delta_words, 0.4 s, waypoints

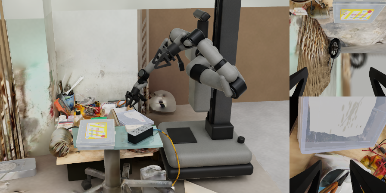R -112 871 2202, -43 86 -29, -56 -50 -66, 41. L 51 408 1569, -77 63 -6, 8 1 -100, 89. Camera 946, 0 34 94, 100 0 0

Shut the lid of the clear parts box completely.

R down 5 away 4 tipaway 0 open 1
